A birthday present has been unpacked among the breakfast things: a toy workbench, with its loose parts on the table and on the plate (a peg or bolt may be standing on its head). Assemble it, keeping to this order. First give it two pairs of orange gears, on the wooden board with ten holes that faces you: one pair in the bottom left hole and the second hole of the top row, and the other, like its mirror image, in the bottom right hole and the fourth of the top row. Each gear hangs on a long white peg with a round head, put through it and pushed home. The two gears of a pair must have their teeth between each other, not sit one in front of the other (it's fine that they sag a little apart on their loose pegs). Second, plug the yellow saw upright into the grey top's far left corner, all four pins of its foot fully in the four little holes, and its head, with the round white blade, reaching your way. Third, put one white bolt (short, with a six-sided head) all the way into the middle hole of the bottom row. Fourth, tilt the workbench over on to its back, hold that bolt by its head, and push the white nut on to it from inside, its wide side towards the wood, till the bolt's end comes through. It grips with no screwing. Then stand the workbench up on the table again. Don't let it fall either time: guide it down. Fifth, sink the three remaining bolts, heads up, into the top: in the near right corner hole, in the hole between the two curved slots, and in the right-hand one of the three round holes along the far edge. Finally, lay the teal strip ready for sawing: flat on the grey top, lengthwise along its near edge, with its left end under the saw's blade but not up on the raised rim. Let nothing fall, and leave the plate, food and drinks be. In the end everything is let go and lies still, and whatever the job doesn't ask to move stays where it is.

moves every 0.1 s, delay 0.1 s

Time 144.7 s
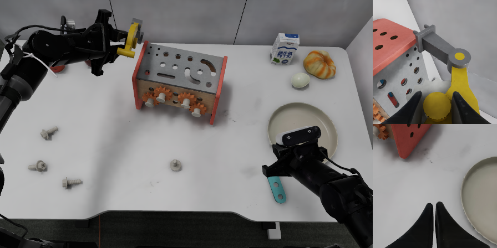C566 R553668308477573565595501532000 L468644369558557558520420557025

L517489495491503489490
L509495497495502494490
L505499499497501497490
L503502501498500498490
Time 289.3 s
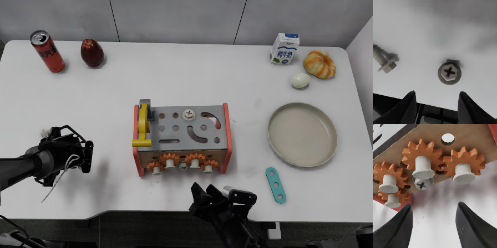C566 R510683289460547579580560505039 L409697309444581519497520402038

hold
hold
hold
L496508499496498502500
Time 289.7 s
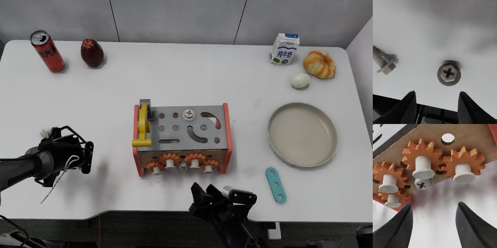C566 R510683289460547579580560505039 L409697309444581519496520402038

L493516498492497503500
L492520499491496504500
L493518502492496503500
L495515504494497502500
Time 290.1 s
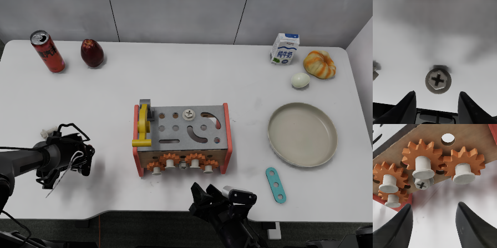C566 R510683289460547579580560505039 L406703307439579508499509400038

L497509504497498501500
L498507504498498501500
L498506505498498501500
L498507505
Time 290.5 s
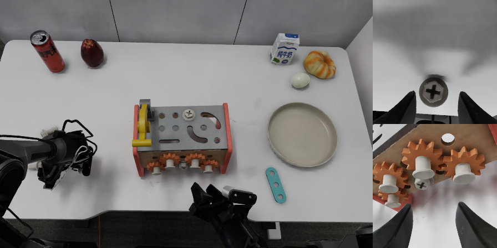C566 R510683289460547579580560505039 L404707307438578503501504400038

L498507505498498501500
L498507504498498501500
L498506505
L499503504
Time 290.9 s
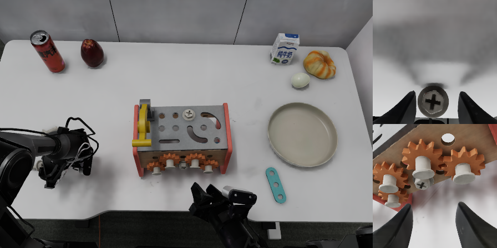C566 R510683289460547579580560505039 L403710307437577499502500400038

L500501505
L501499505
L501499505
L501499505
L501499505
L501499504
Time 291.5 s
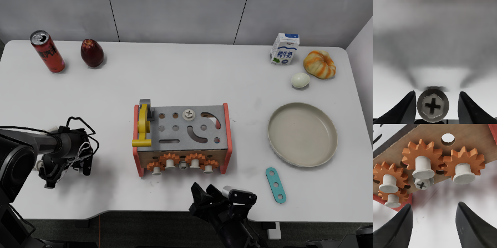C566 R510683289460547579580560505039 L403710307437577499502500400038

L500499503
hold
hold
L498500499499498500488
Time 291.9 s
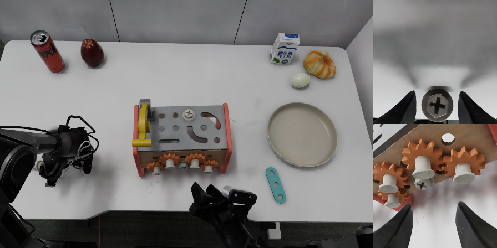C566 R510683289460547579580560505039 L403710308437578499502501400038

L496501499499497501488
L496501499499498501494
L497500498
L498499498499499501474
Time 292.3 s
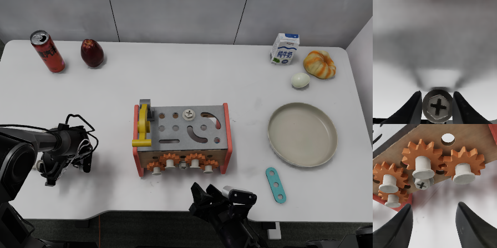C566 R510683289460547579580560505039 L403710309437578498504501400026

L499499498499499500474
L499499498499499500481
L499499498499499501481
L499499498499500501481
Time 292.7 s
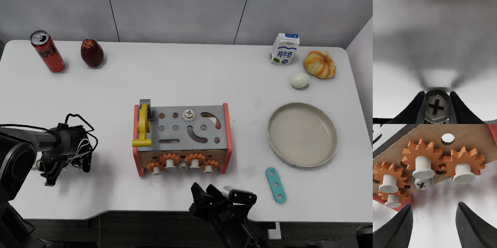C566 R510683289460547579580560505039 L402710309437577498504501400020

hold
hold
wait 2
L505488500505502498490
L511475501510505496490
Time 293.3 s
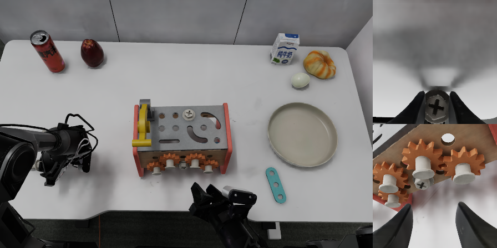C566 R510683289460547579580560505039 L402709308437577498505501400020

L526466494513509493490
L538463487512512492490
L542473479507511491490
L540482476502510492490
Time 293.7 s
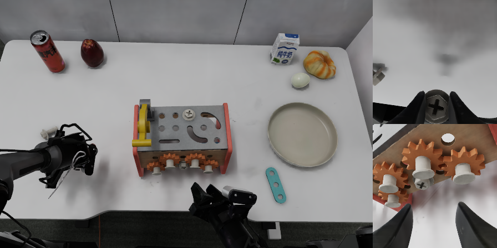C566 R510683289460547579580560505039 L413698306444582516494515401020

L538488475499509492490
L526493481499506495490
L525493481498506493490
L528492479498508492490
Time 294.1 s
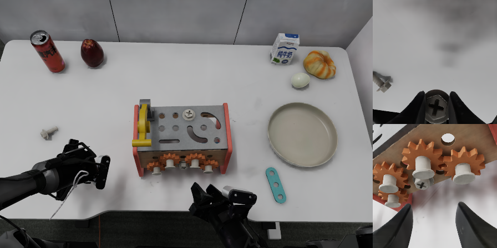C566 R510683289460547579580560505039 L423695300452586519488515402020

L535490476498509489490
L525494481498507492490
L526493482498506491490
L530490482498507489490
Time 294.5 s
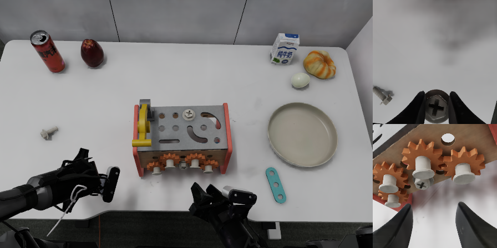C566 R510683289460547579580560505039 L432692293462590520481513403020

L534488481497508487490
L538485482497508485490
L540483482497509484490
L537483484498508485490
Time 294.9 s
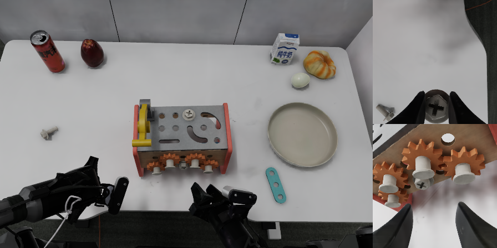C566 R510683289460547579580560505039 L443688286477595518474512404020

L541478484497508482490
L546474484497508479490
L552467486497508476490
L555463488497507476490
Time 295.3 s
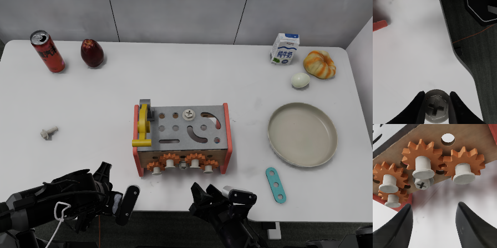C566 R510683289460547579580560505039 L456680280497599515469513406020

L556458493497506475490
L557454496498505474490
L557451503499503474490
L556450508499500474490
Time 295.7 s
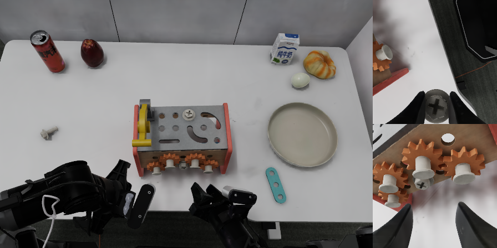C566 R510683289460547579580560505039 L473667277522597509467516407020

L557451518500497475490
L557454526500495476490
L549463532500493480490
L542470534500492483490
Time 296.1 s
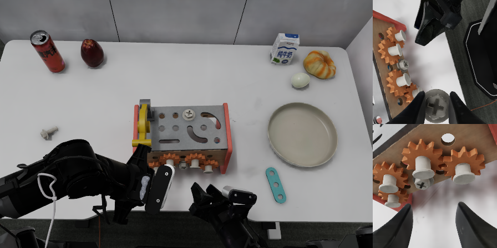C566 R510683289460547579580560505039 L490653283544590507475520405020

L537475534500492485490
L526482525501494489490
L524486528500493490490
L525489534499492490490
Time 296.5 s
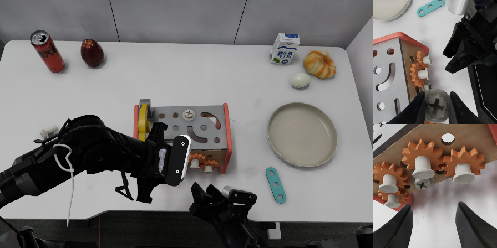C566 R510683289460547579580560505039 L498649290552585509483520403020

L528490541499490489490
L522491531500492491490
L519496532499491492490
L519500537498490493490
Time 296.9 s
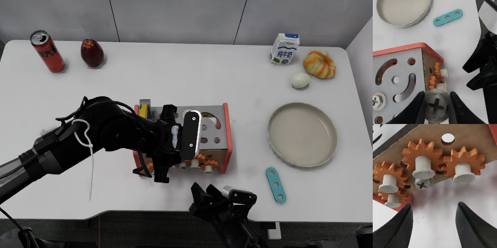C566 R510683289460547579580560505039 L505648300556582510492517402020

L521503543497488492490
L516500534499491493490
L513503531498491494490
L511504530498491494490
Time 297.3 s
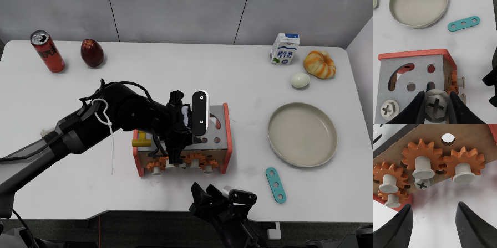C566 R510683289460547579580560505039 L510652310558581511502512401020

L511506530498490495490
L510505528498491495490
L508502524499492495490
L507502519500494496490
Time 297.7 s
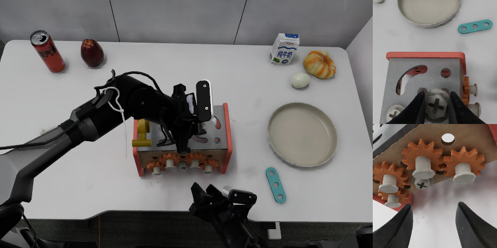C566 R510683289460547579580560505039 L512656317558581511509507401019

L506502515500495497490
L505501513500495497490
L505501512500495497490
L504500512501496497490
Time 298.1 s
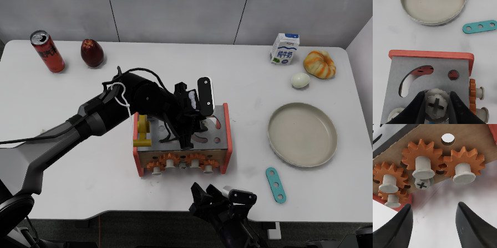C566 R510683289460547579580560505039 L513659319557581510511505401019

L504500512501496497490
L504499511501496497490
L505497510502497497490
L504495509502497497490
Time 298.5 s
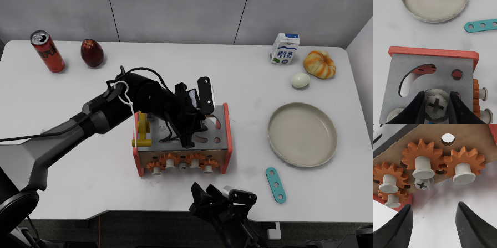C566 R510683289460547579580560505039 L513661320557582510512503401019

L504493508502497497490
L504492508503497497490
L503493507503497497490
L503493507502497497490
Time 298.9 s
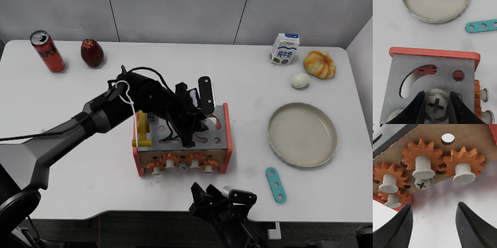C566 R510683289460547579580560505039 L514661321557582510513504401019

L502494506502498498490
L502495504
L501497502
hold
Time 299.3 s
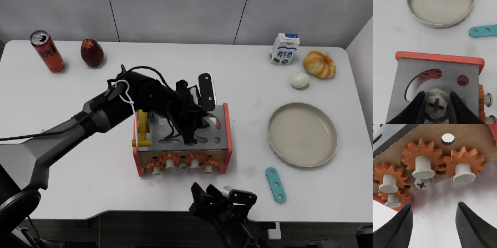C566 R510683289460547579580560505039 L515660322558580512515505401019

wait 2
L500501501
L501502502
L502505503
L502508502499500501490
L501509502
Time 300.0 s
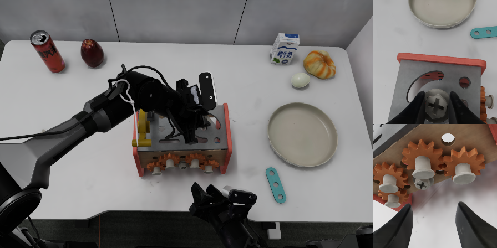C566 R510683289460547579580560505039 L515660323558580513515505401019

L501509501498500502490
L501509501
L500508500
L500510500498501502490
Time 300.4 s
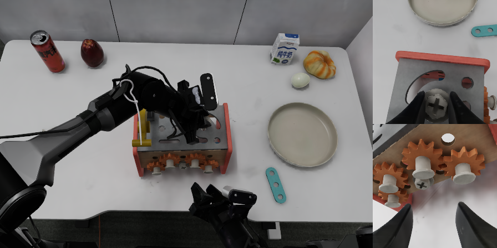C566 R510683289460547579580560505039 L515662323557581512515504401019

L500511500
L500511500
L500510500498501502490
L500510500
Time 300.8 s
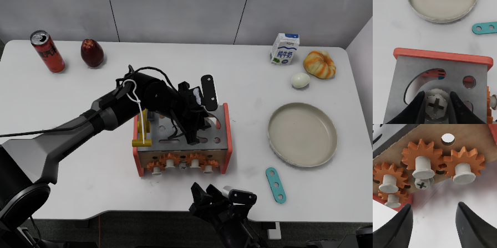C566 R510683289460547579580560505039 L516665323556582511515503401019

L500509499
L500509499498500502490
L501511499
L501511499
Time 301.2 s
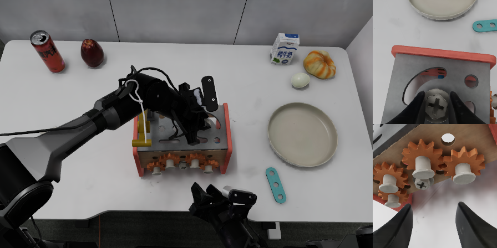C566 R510683289460547579580560505039 L516667324555583510516501401019

L500511500498501502490
L500511500498501502490
L500510500498501502490
L500507499
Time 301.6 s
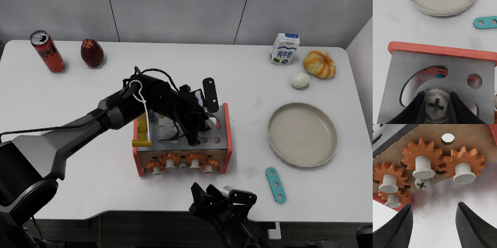C566 R510683289460547579580560505039 L516670324554584509516500401019

L499504498
L499502498
L500502498
L499503498
L499502499
L499502499
L500502498
L500502498
L500502498
L499502499
L499502499
L499502499
L500502499
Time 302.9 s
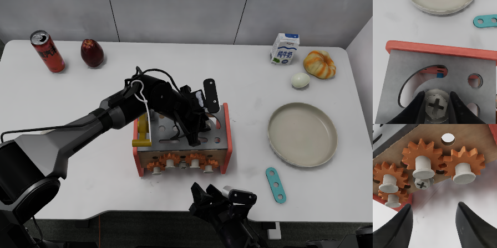C566 R510683289460547579580560505039 L516670324554584508515500401019

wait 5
L500501499500500500514
L499501499500500500512
L500501499500500500509
L500499500
L500497500
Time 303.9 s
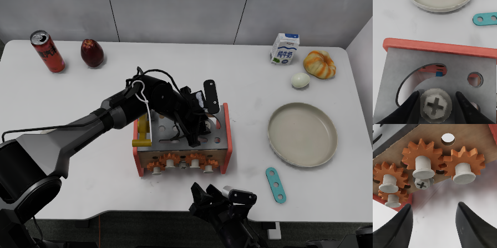C566 R510683289460547579580560505039 L516671324553584507515499401030

L499498501
L500498501
L500497500
L496483500503499498500
L491469500505498496500
L484455508510499493500
L479449516514499492500
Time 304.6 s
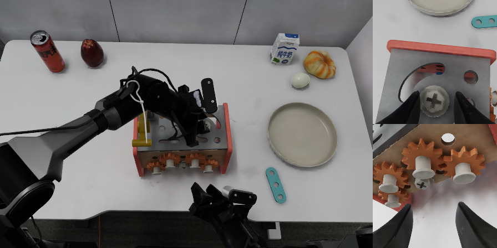C566 R510683289460547579580560505039 L514664324556582511516503401030

L470449526518500493500
L465451532520500494500
L464460531519499496500
L465468527517499497500
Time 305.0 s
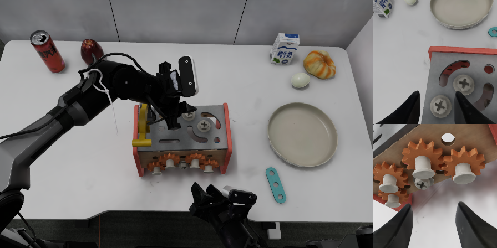C566 R510683289460547579580560505039 L503649333562574526517520403030

L466474524514498499500
L477482516510499499500
L475487515508498500508
L469490516508497501508
